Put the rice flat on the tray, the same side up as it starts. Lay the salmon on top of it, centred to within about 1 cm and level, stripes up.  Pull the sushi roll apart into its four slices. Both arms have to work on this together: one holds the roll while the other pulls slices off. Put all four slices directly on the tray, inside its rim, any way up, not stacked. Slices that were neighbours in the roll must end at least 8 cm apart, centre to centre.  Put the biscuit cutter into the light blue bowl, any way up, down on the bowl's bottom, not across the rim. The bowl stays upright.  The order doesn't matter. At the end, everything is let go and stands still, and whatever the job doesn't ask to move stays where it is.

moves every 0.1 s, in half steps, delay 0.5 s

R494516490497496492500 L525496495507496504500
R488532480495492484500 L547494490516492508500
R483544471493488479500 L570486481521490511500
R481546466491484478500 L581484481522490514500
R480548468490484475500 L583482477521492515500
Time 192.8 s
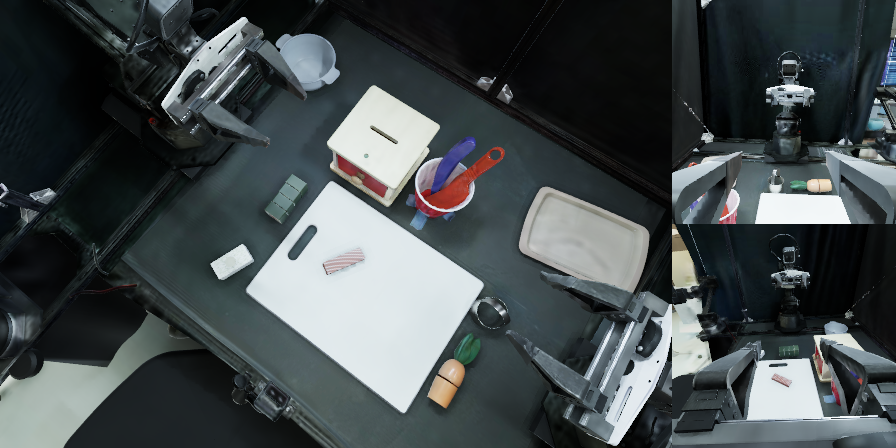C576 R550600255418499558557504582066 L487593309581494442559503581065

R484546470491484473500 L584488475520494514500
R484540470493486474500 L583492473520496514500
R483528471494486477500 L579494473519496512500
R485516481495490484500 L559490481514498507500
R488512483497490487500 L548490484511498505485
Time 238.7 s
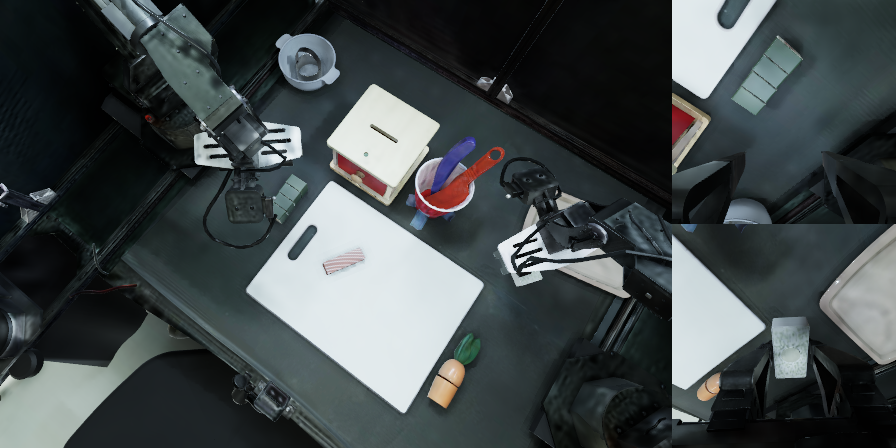C576 R579653271501600496596500526036 L471643314498598518600501505059

R560512510498530499490
R566516511498532499490
R558514509498528499490
R563516509498530499490
R562518511498532499490
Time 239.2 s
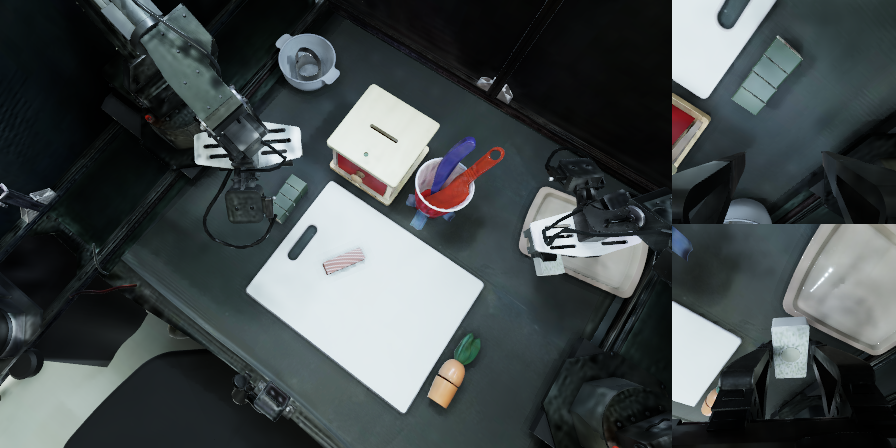C576 R592655275500600496600500503036 L471643314498598518600501505059

R555516510498528499490
R554516509498526499490
R546514512498522499490
R542514514500520500490
R538510514500516500490
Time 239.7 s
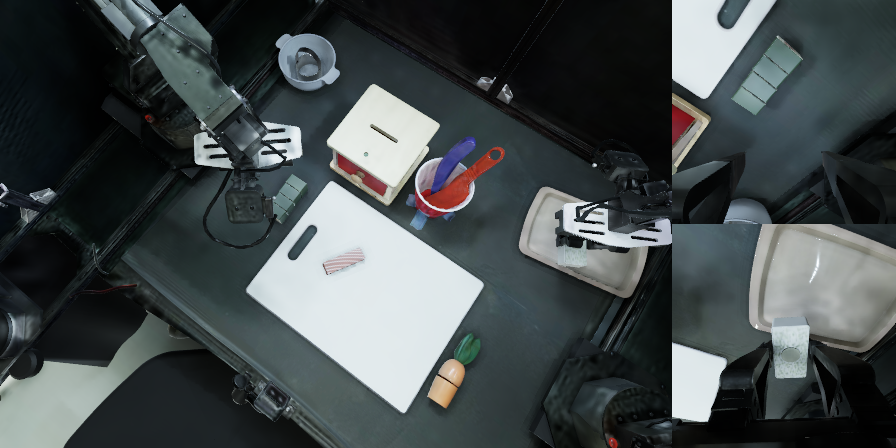C576 R602657278500600497599500484036 L471643314498598518600501505059

R526508511500512500490
R518510509500510500490
R512512506500508500490
R512512506
R512514506502504501490
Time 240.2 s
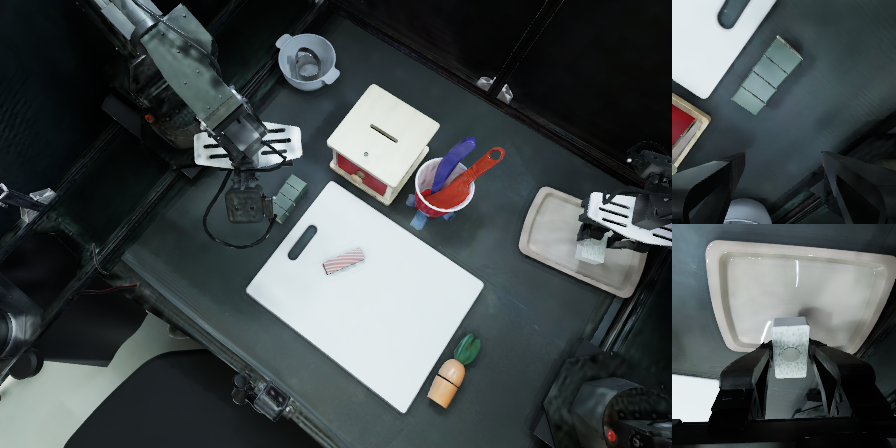C576 R614660280499600495593499464036 L471643314498598518600501505059

R512514506503504499490
R511514505500504500490
R506510501
R504506500
hold
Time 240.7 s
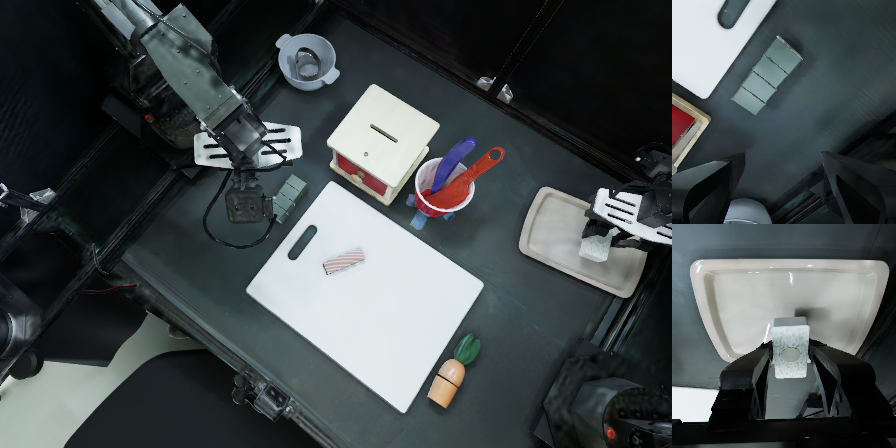C576 R617663281499600495591499459036 L471643314498598518600501505059

hold
hold
R499522502503500499490
R499542502505502498490
R497552496
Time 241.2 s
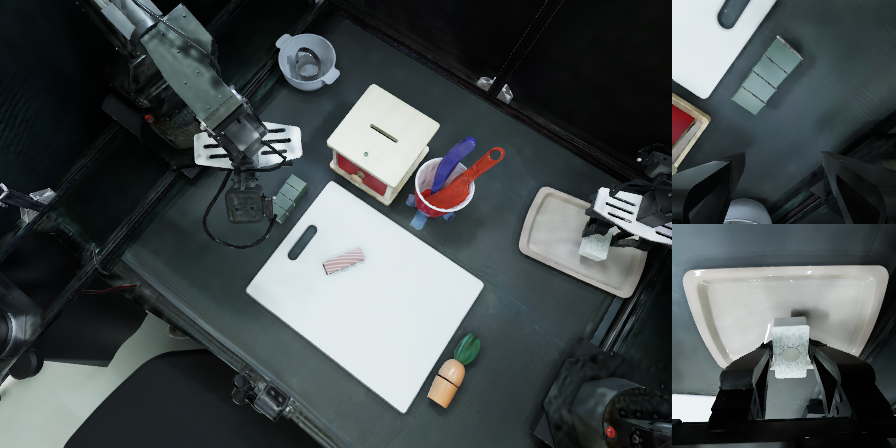C576 R618665281498600495590499457036 L471643314498598518600501505059

R497552492
R496534489
R496518489
R497514487498498499514
R496514487498500499513
R496514489498498499511
R496510487
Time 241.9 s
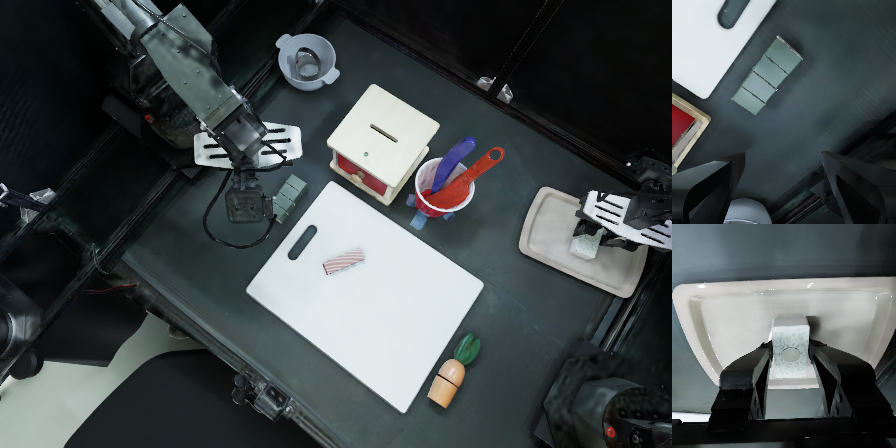C576 R619672283499600499590501456037 L471643314498598518600501505059

R496510487
R494510486
R494510486
R492484485
R490458484
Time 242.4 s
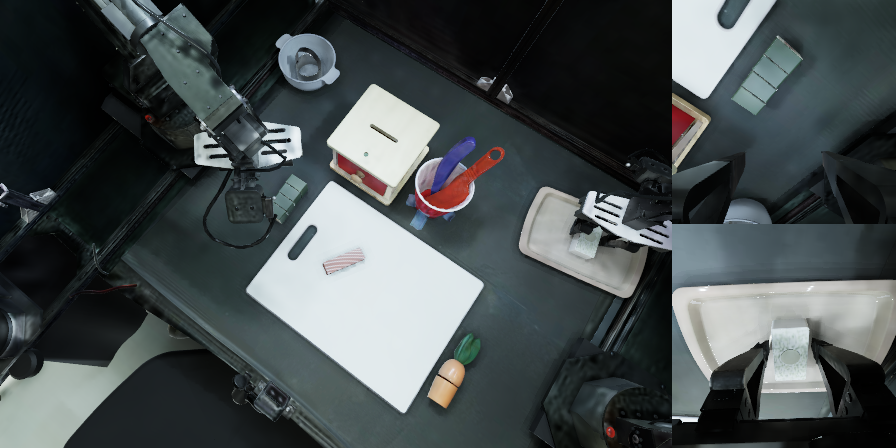C576 R619673284499600500590501455047 L471643314498598518600501505059

R465446480496502500500
R443444485
R429450485502502501500
R424466482
R420480477503502499500
R413490472500502500500
R439496474
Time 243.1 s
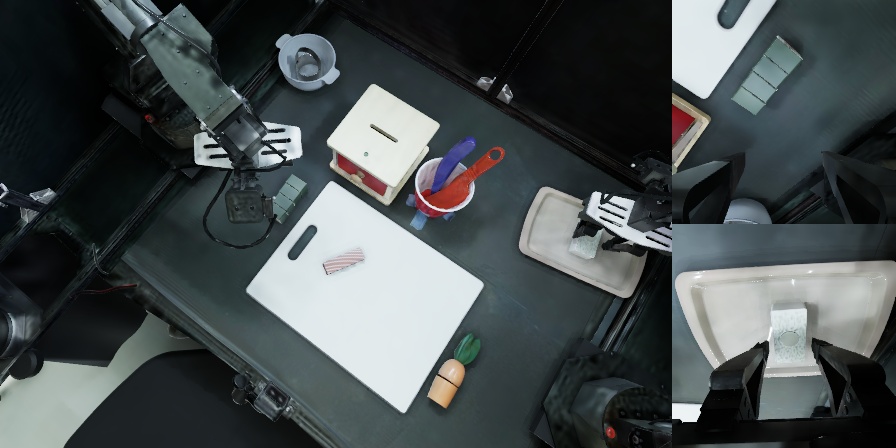C576 R616667281499600497589500454048 L471643314498598518600501505059

R441496475498500499500
R437496470
R421496467498502499500
R440496472
R444496474
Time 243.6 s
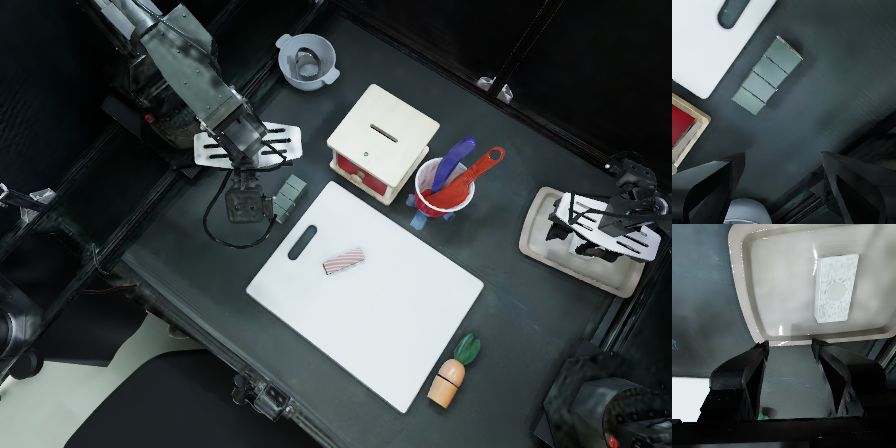C576 R599662278498600499587501451048 L471643314498598518600501505059

R437494475498502499500
R420492473
R438494480
R439496483500502500500
R431496485500506500500
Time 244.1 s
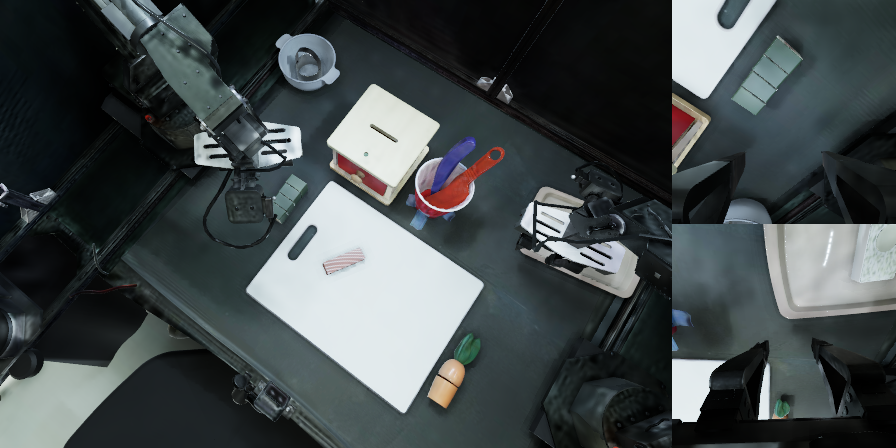C576 R586661274498600498586501448048 L471643314498598518600501505059

R418496481501506498500
R437496482
R439496492501504498500
R431494499500510500500
R418494499500512500500
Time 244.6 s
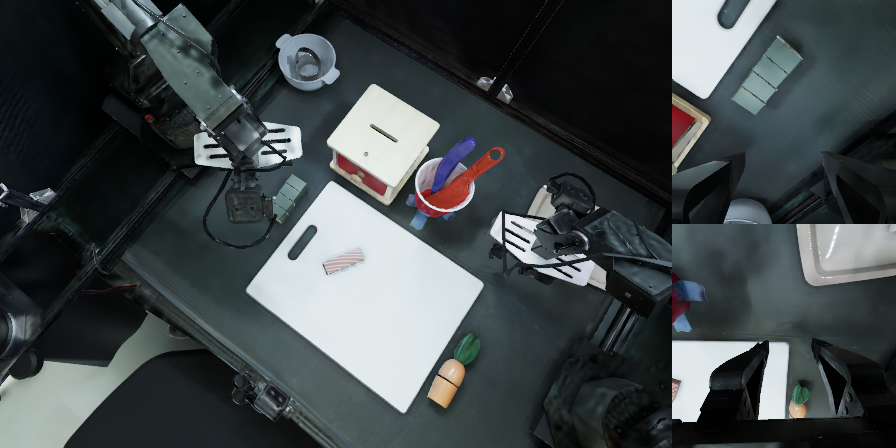C576 R572660269498600498583501445048 L471643314498598518600501505059

R437496495500506500500
R440496499501508498500
R430494505501514498500
R416494507501518498500
R436494503500510500500
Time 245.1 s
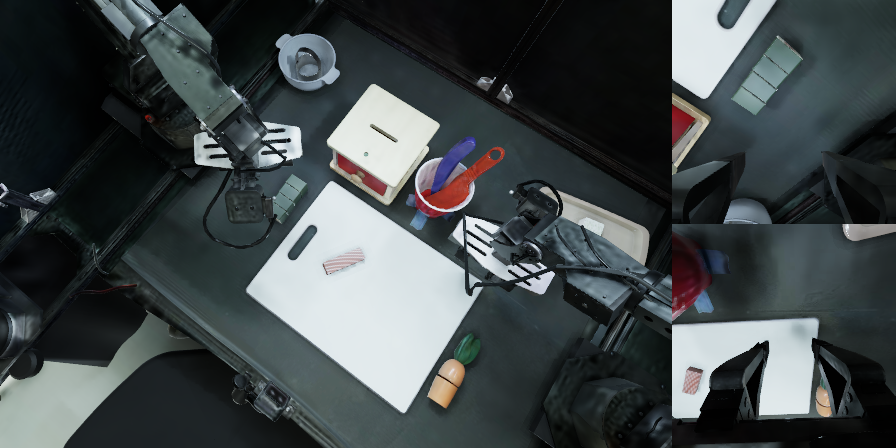C576 R559659268498600498580501440048 L471643314498598518600501505059

R437494504500512500500
R430492505501518498500
R415490504501520498500
R437492500503512499500
R438492502502514501500
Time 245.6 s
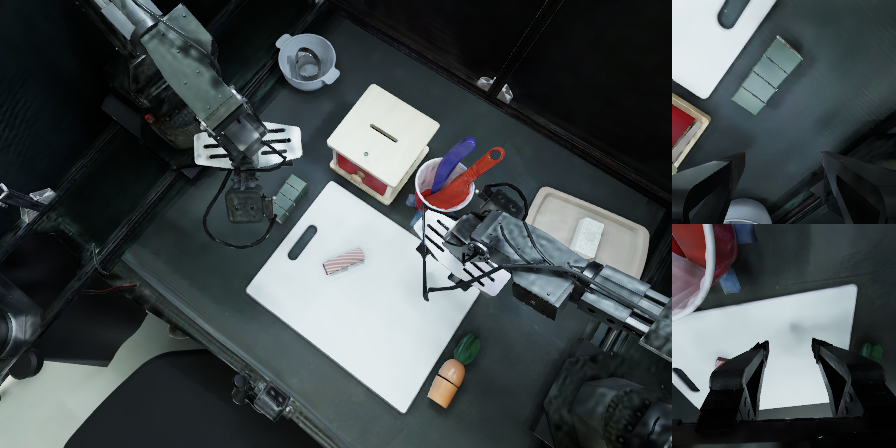C576 R541659269498600498571500430048 L471643314498598518600501505059

R430492505502520501500
R417490505502522501500
R437490500501514498500
R438492498503512499500
R441494502503516499500
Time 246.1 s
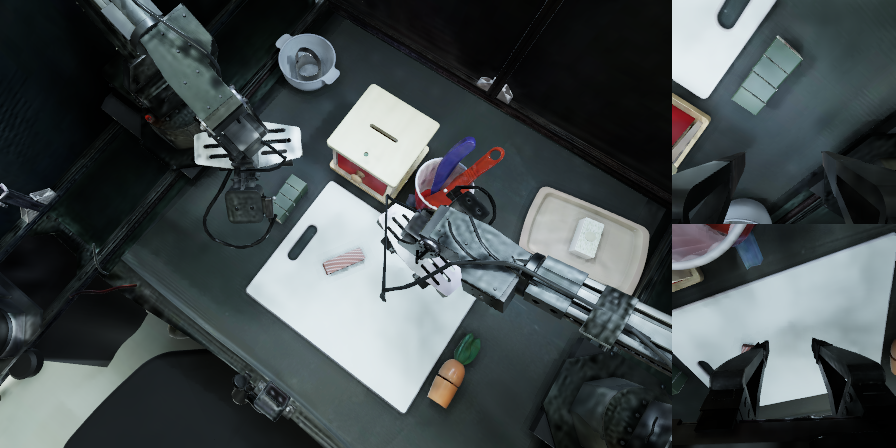C576 R527658271498600498561500421048 L471643314498598518600501505059

R441494502502516501500
R449492499502512501500
R456490498502508501500
R470490496
R480498495502502501500
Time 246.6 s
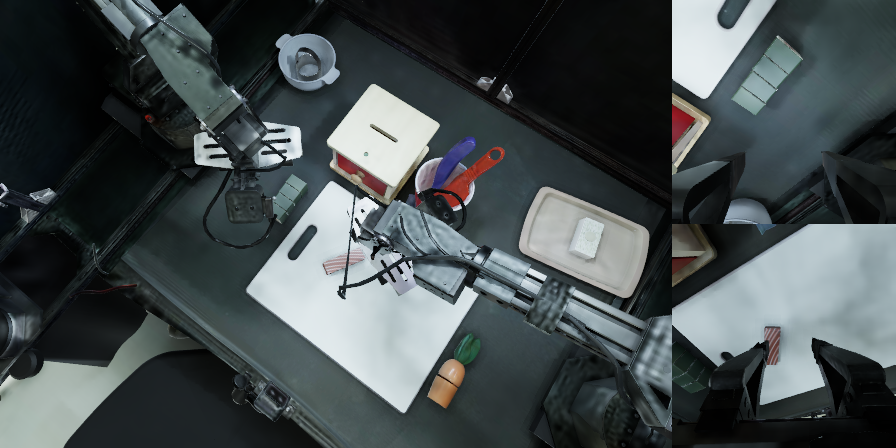C576 R513658273498600499547500412048 L471643314498598518600501505059

R485502495
R487506495502502501500
R487504495
R485504495
R485504495502502501500
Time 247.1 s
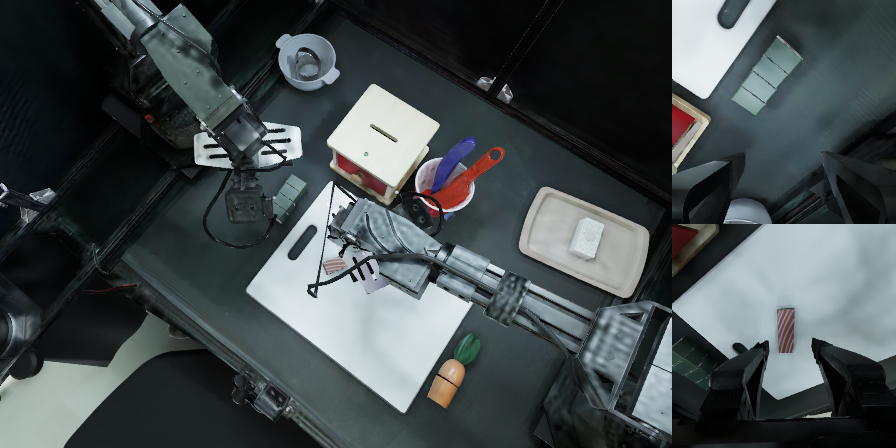C576 R504659274498600499539500408048 L471643314498598518600501505059

R488502494
R490496493
R491490495
R492488494
R492488494
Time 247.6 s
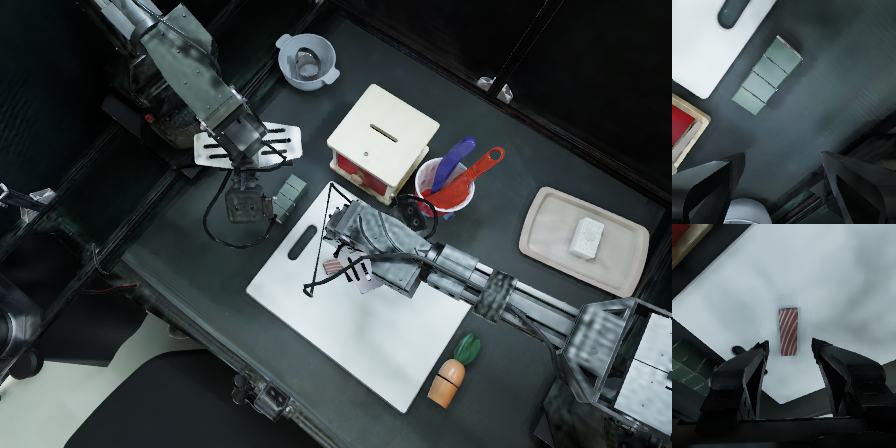C576 R503662274498600499537500407048 L471643314498598518600501505059

R492488494
R492488494
R492488494
R495488493
R495488493
R495488493
R495488493
R495488493
R495488493
R495488493
R495488493
R486502488504496502500
R479518483504494502500
R483542485502494501500
R492556489
R501552494
R505542494
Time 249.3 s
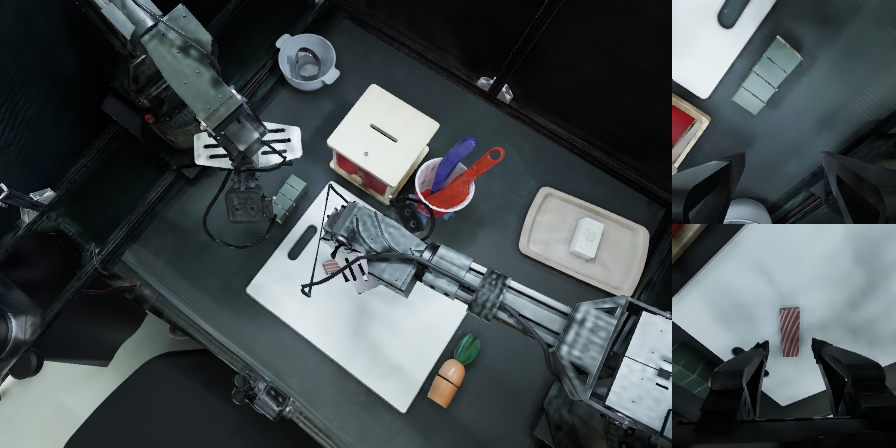C576 R502663274498600499536500407048 L471643314498598518600501505059

R505524494
R505516494
R505516494
R508516493
R509518491500498496460
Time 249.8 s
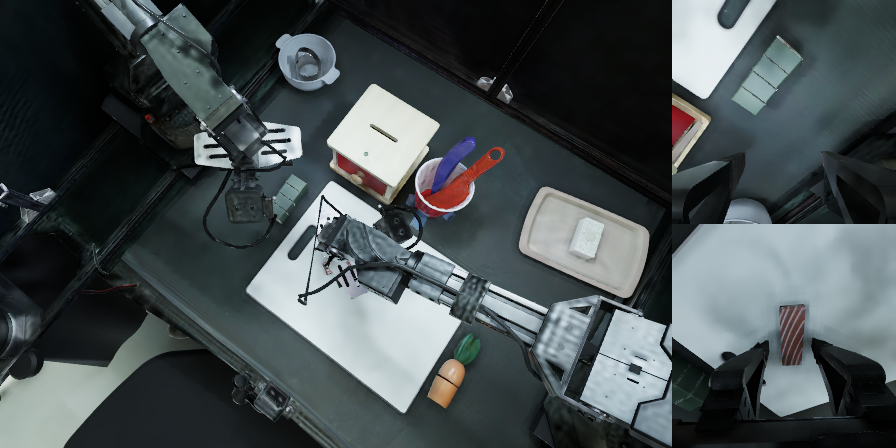C576 R498672273496600500538502408048 L471643314498598518600501505059

R509518491500498496460
R510514494499498497465
R512516495500500496478
R512514495500500496478
R512516495500500496478
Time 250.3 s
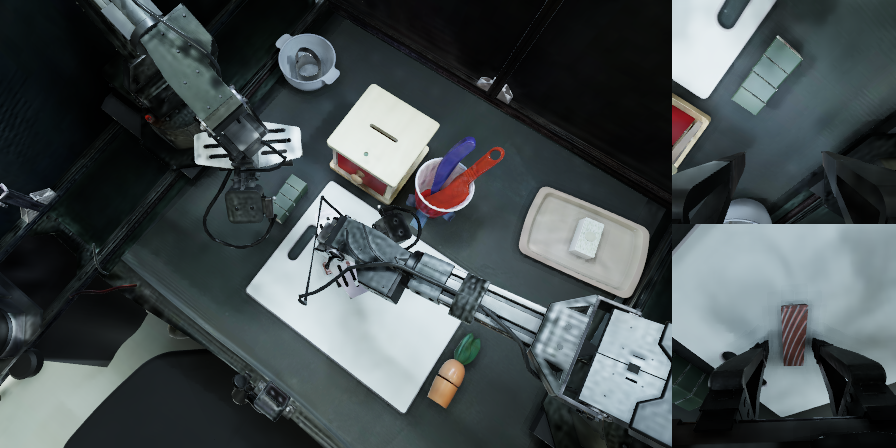C576 R498672273495600501538503408042 L471643314498598518600501505059

R513490493
R512462495
R510442494
R504424497
R496432500
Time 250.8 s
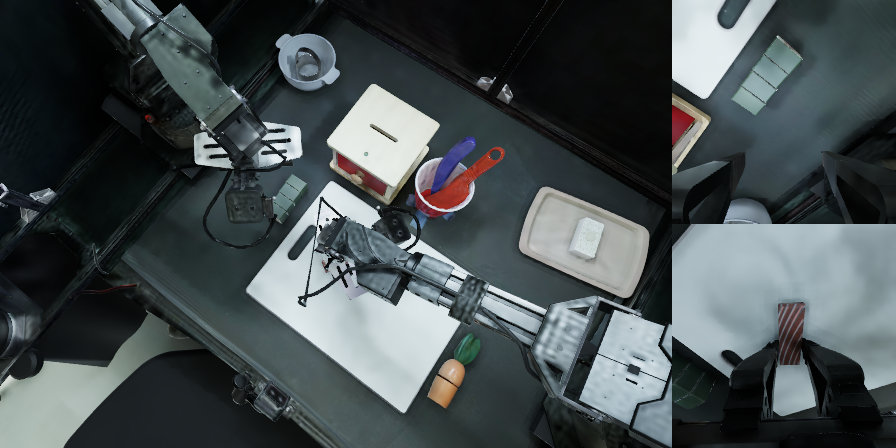C576 R498672273495600501538503408024 L471643314498598518600501505059

R494450504504498504490
R495468502
R493470501
R493472501
R493472501
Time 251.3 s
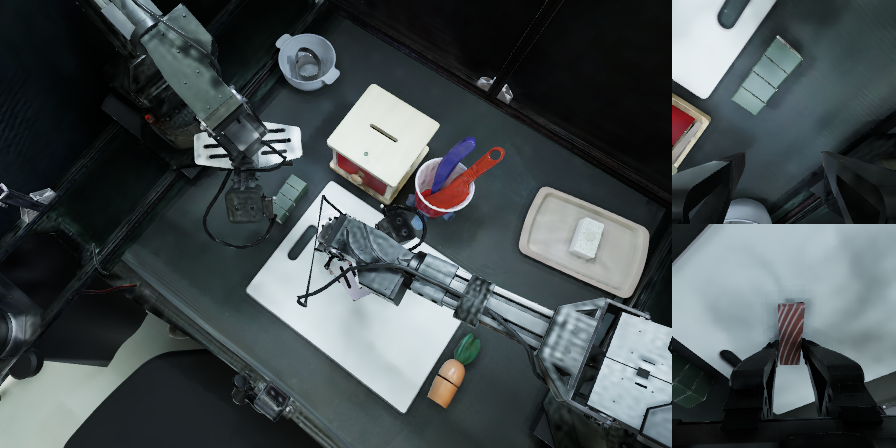C576 R500668272499600499538500408024 L471643314498598518600501505059

R493472501
R493470501
R495470502
R493472501
R493472501
R494474499
R493472501
R493472501
R518472500502490505490 L502502496503508499500
R543470495503482504490 L504508496504516497500
R568472494503478504490 L510512494506524496500
R582474497503476504490 L509516491509528496500
R585478496501476503490 L506518492509528496500
R584480493501476503490 L506518492509528496500
R586482490502476501490 L507518495510530498500
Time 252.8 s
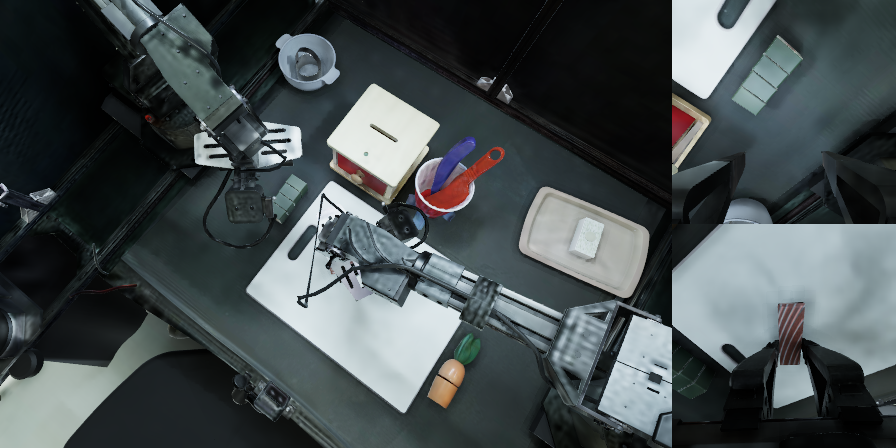C576 R500665272499600499540500408024 L471643314498598518600501504059

R588482490502474501490 L507520495512530499500
R589484491502476501490 L507520495512528499500
R589486491500476500490 L505520494513528497500
R589488491500478500490 L507518495513530497500
R590488490500480500490 L505520494513530497500
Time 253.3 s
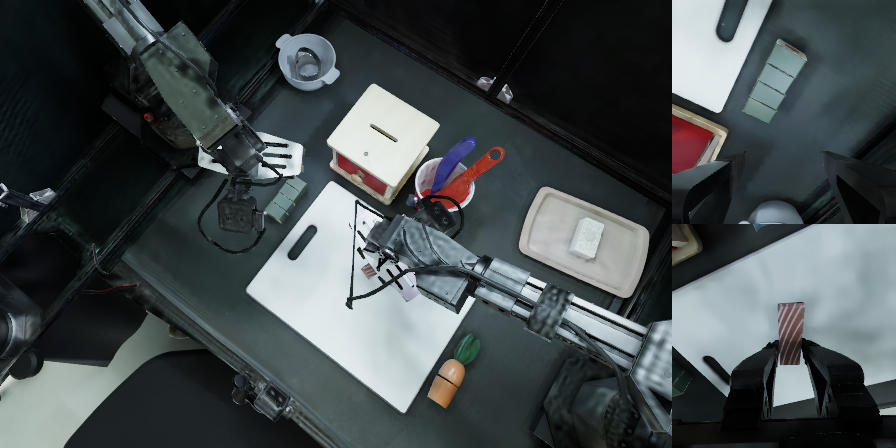C576 R518663269498600499559500419024 L474646312507597523599497484059

R591490488499480502490 L507520495513530497500
R589492487500480500490 L507520495512528499500
R589494491500482500490 L507524495513528500500
R590494494500484500490 L504526496513526500500
R592494495500486500490 L504528496513526500500
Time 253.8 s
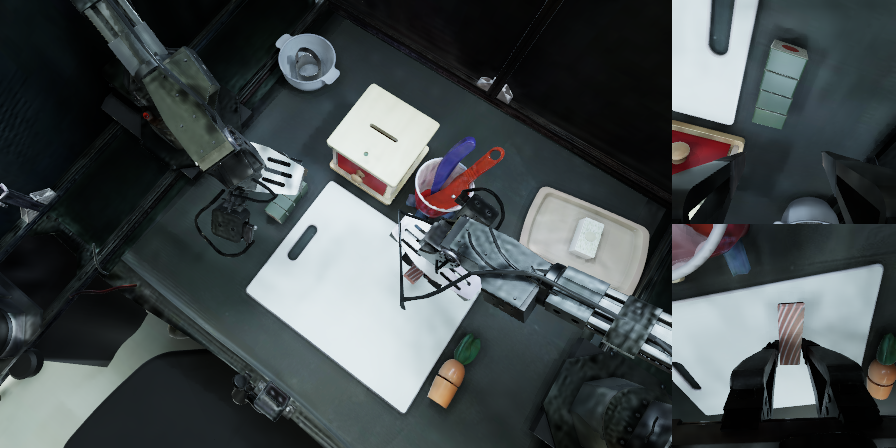C576 R537661268498600498573500432024 L476649310514595528593497464059

R590496503500490500490 L504532497512520499500
R590498508500492500490 L501536498507514499500
R589498511500494500490 L498540499504510500500
R588498513498494499490 L497528501504506500500
R587498515 L495514502
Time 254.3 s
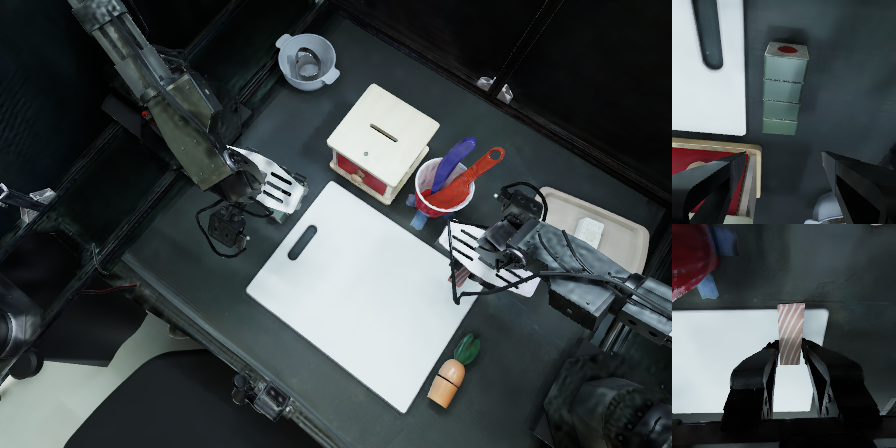C576 R556659267498600498583501444024 L478653308521593532585499447059

R588500513498498499490 L495506502
R587500515 L495504502
R586500512498498499490 L496504504
R585500514 L496504504
R585498514498498499490 L496504504
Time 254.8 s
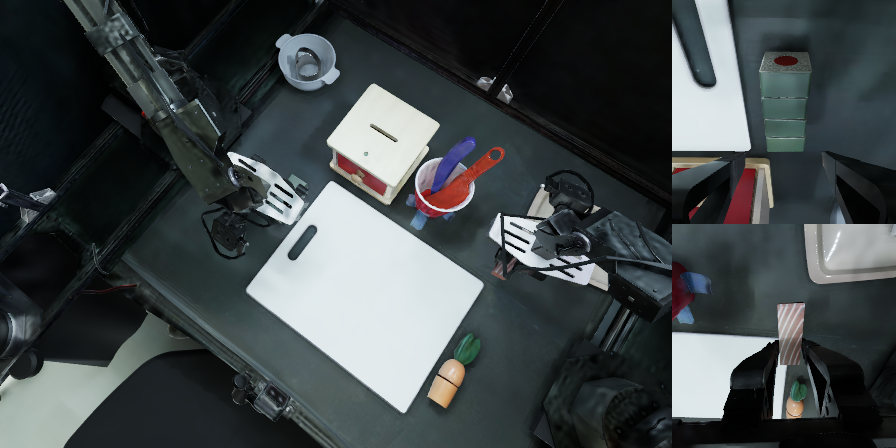C576 R575658270498600498587501450024 L478659307524591533580501440059

R585498514 L496504504
R584498516500498500490 L496504504
R576498518 L496504500
R565500517500498500490
R553504515
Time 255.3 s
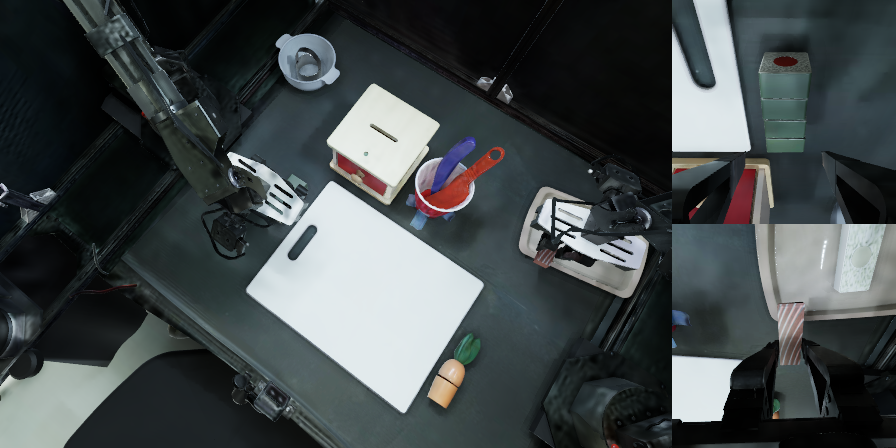C576 R593657275498600498588501452024 L478659307524591534580501440059

R543504513500498500490
R533504510
R523502507
R516508508500498500490
R512512506
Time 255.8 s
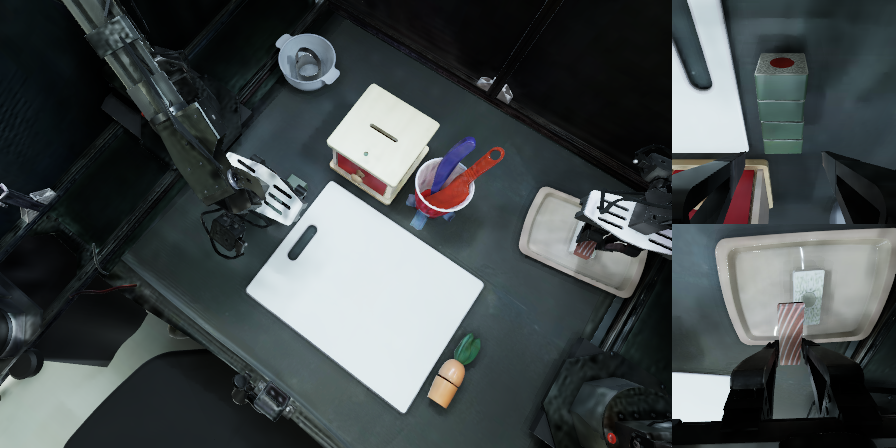C576 R610657278499600498589500454024 L478660307524591534580502440059

R512516504
R513516505
R512518504
R513516502
R509512500
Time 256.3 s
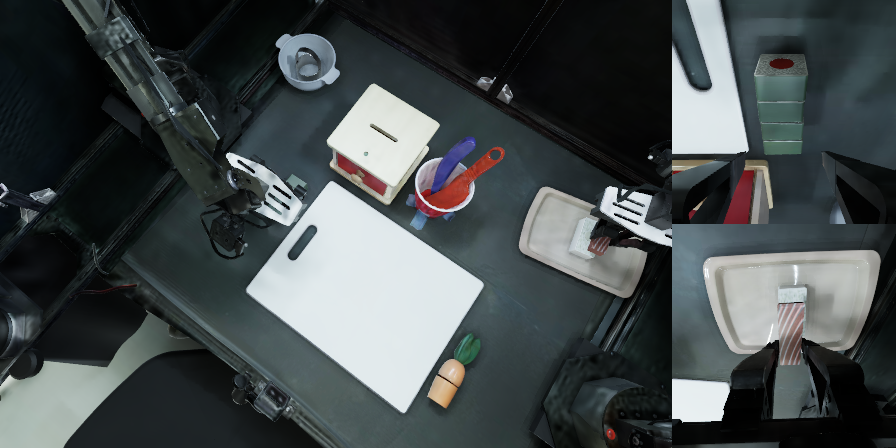C576 R615657280499600498589500455024 L478660307524591534580502440059

R505508498
R502506496
R502506496
R502506496
R502506496
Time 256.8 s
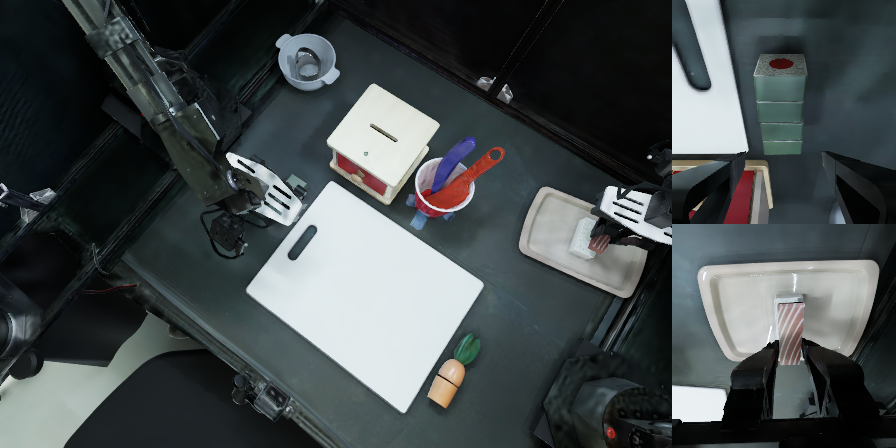C576 R617660281499600499590500456024 L478660307524591534580502440059

R502506496
R502506496
R502504496
R502504496
R502504496
R502504496
R500504496
R500504496
hold
R500524496 L502516501
R501542494497498501490 L501532498
R499550493 L499548497
R500548491 L499556497
R500532491 L499550497
R500516491 L499540497
R498512490 L498522499
R500512491 L497510501
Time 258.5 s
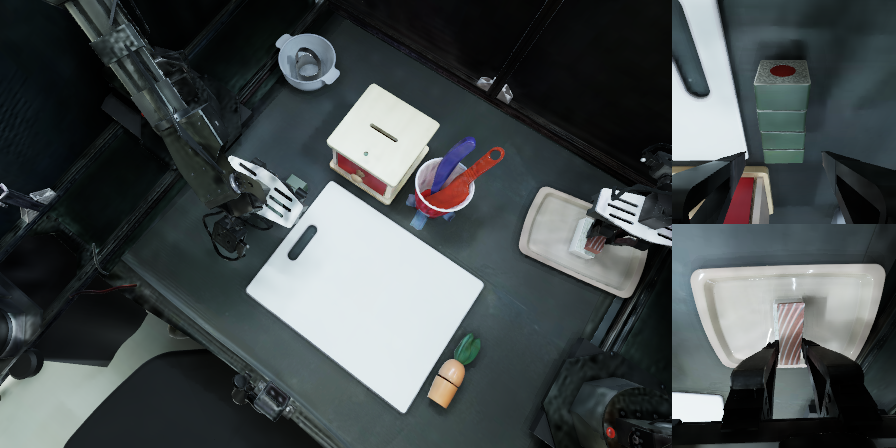C576 R618663281499600499590500456024 L478662307524591534580502440059

R498512490497500501516 L499502502499500502460
R499514488497500501516 L499500502499500502460
R499512488497500501513 L499500502500500500460
R499512488 L498500504500500500465
R500512487 L501500503500500500465
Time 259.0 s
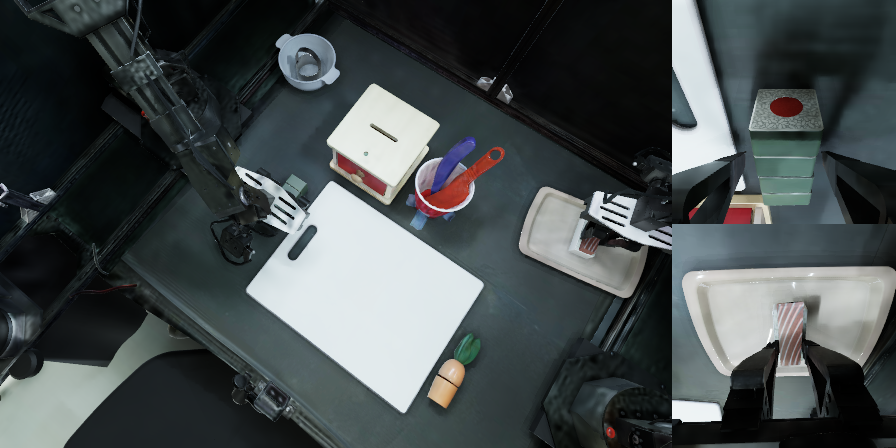C576 R618667282499600499590501457024 L478672306524591534580502440059

R500512487 L499500502500500500465
R500512487
R500496487 L498472504
R500480487 L498446504
R500456487 L500428500
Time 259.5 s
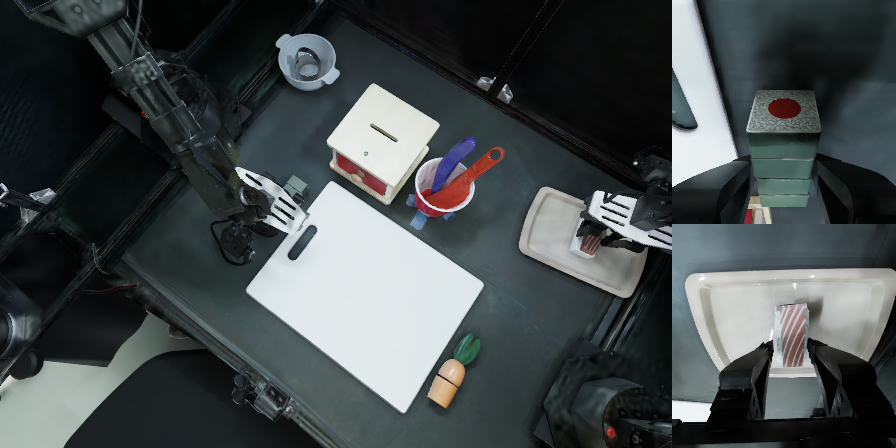C576 R618668282498600500590502456038 L478672306524591534580501440035

R499436497 L505424494
R500444504 L505446491
R501460507 L505468491
R501470507 L505484489
R502472505 L505488489
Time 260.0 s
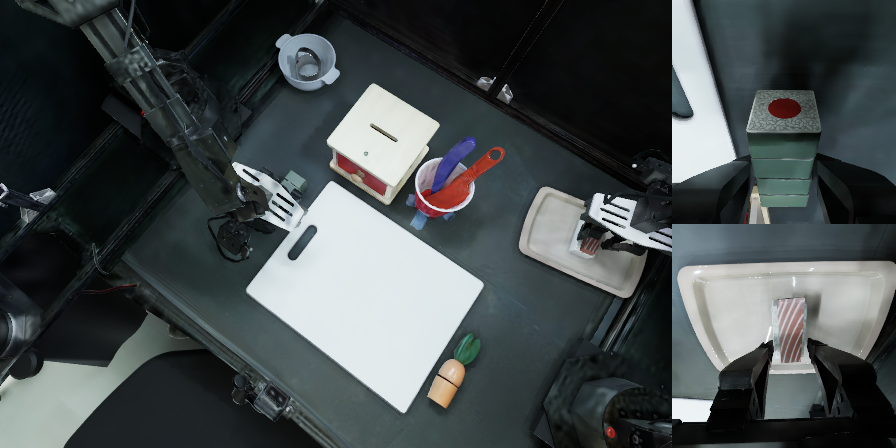C576 R618667280498600497590500457038 L477668307523591535580503440035

R502478505 L505490491
R501482507 L505488489
R501488507 L505488491
R501490507 L505490489
R502490505 L506490492
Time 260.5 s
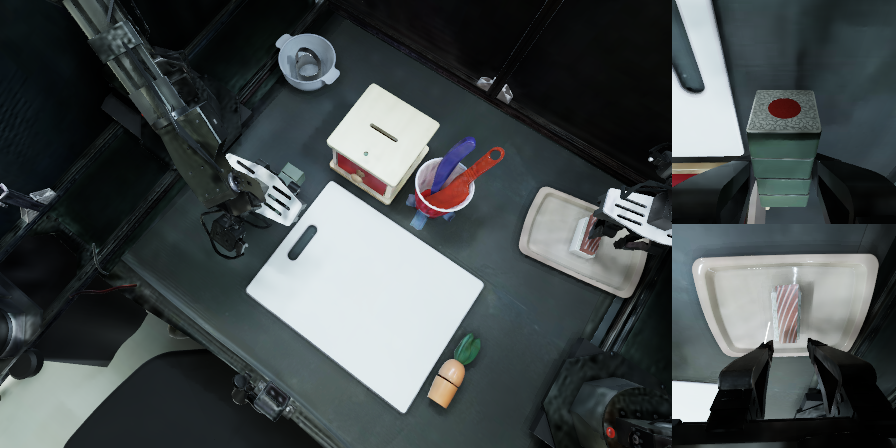C576 R617659279498600496590500457038 L477661308523590536580503441035

R501490507 L505490491
R501490507 L505490491
R502490505 L506488492
R501490507 L506488492
R501490507 L505488491
R501490507 L505488489
R501490507 L505488489
R502492505 L507488490
R501490507 L505490489
R475490501504504502500 L521488472496508500490
R451488495505508503500 L534488455496514500490
R428490486506510505500 L546490440496518500490
R414494479504510509500 L551492434496520498490
R415494477504510509500 L555492431496520498490
R414496475502510510521 L557492432496518498490
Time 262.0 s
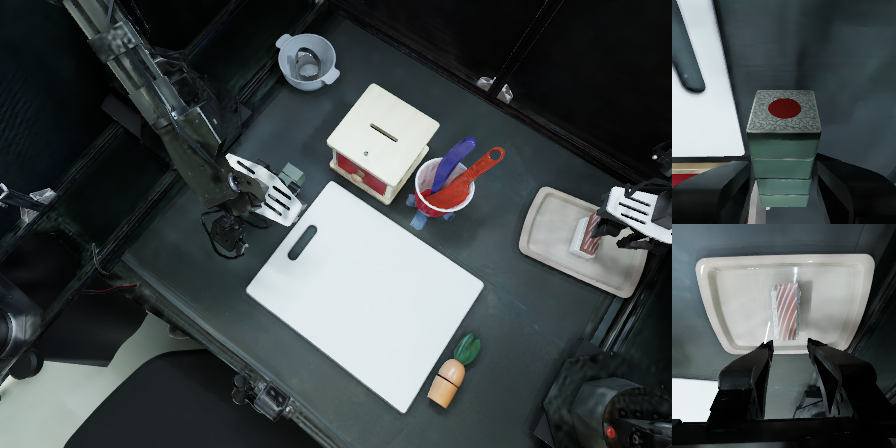C576 R617657279498600497590500456038 L478661307523591535580503440035

R414494475502510510521 L557490432496518498490
R414496475500510509513 L558490433496518498490
R442496482499506506500 L545488455496512498490
R440498481499506506500 L545488455496510498490
R432498479498510508500 L551488447496514498490
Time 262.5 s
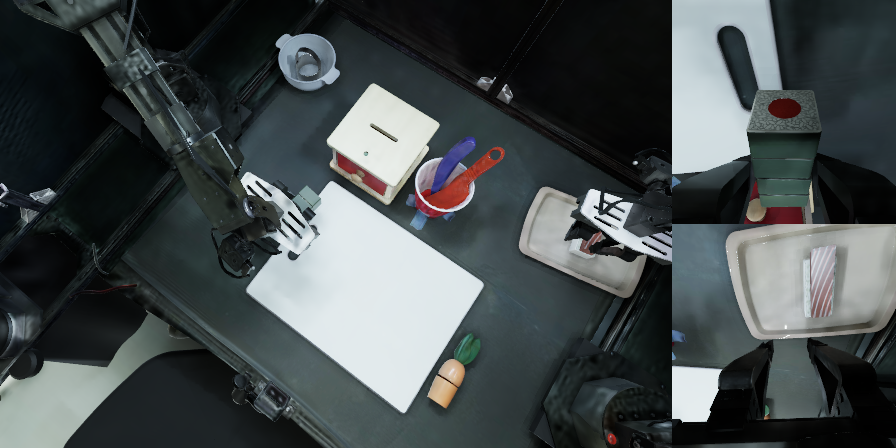C576 R602656277493600500585506448042 L485661295527591531570504429035

R417498474497510510500 L558488438497516496490
R441496479498504508500 L544488457497510496490
R443498480496506507500 L544488457496510498490
R434496480494510508500 L551484447496514498490
R418496476493510510500 L558484438497514496490
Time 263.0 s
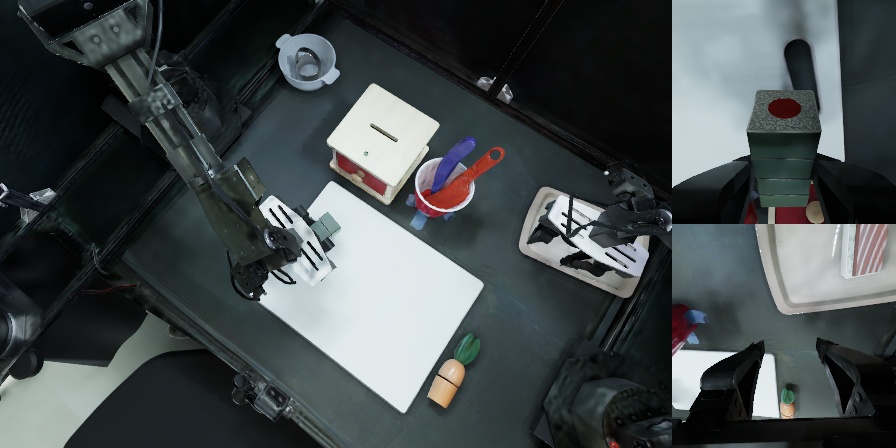C576 R587655274487599501580511441058 L493661283530592527561504421035

R438496485496506507500 L544484457497508496490
R437494486496508507500 L545486455496510498490
R430494487494512508500 L551486447496512498490
R412494483491512509500 L558488438497514496490
R437496486495508506500 L546486458496508496490
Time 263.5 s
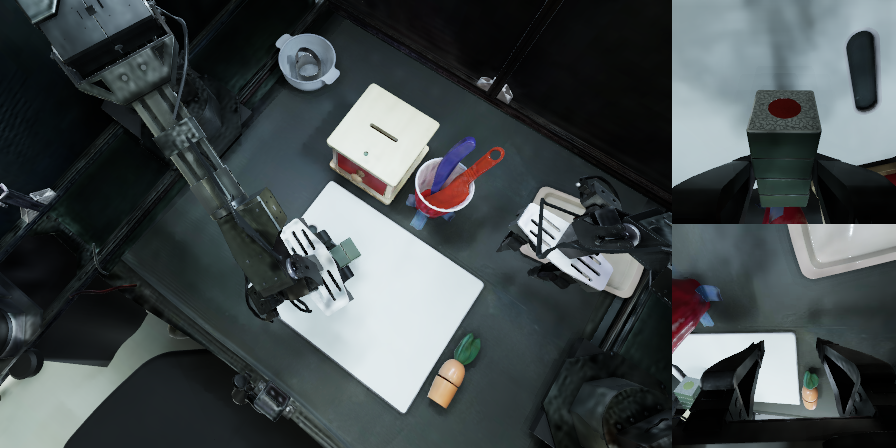C576 R573655269481598499575514435058 L502661271533591524551504414035

R437496486493510505500 L536498469495506497490
R428494486490514506500 L535508471495506497490
R414494479489516508500 L539518468496508496490
R438494485492510507500 L531504478496504496490
R438494485493510505500 L522498487
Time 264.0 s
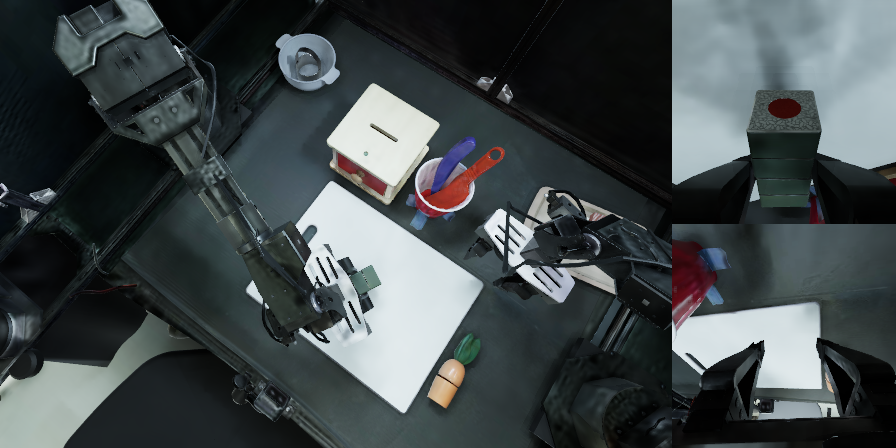C576 R558654266475597496568514428058 L509663261535591521543505410035

R429494485488516505500 L519496494
R412492480486518506500 L515500496
R435494483491512504500 L515494496
R443496485491510504500 L513490500
R444498487491512504500 L511490501
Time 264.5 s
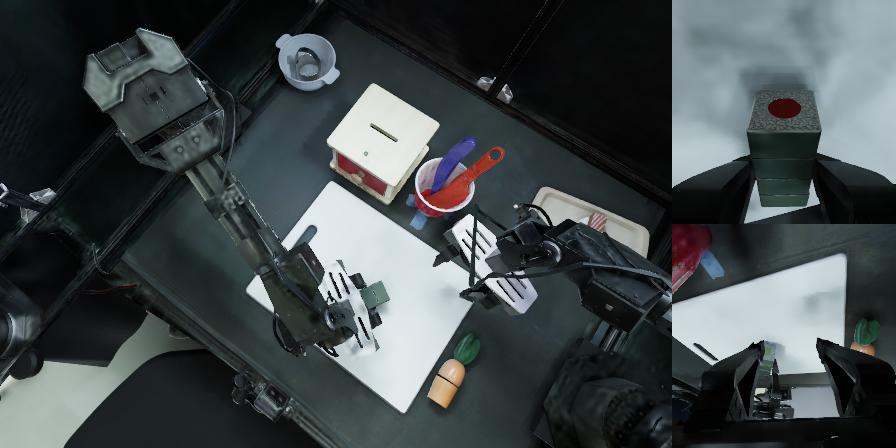C576 R544653263470595492559512420058 L513669255536591520538505408035

R442500486489514504500 L511490501
R447498485492512503500 L511488501
R457498487494508504500 L510490503
R471496492 L511488501
R480502495497502501500 L510490503
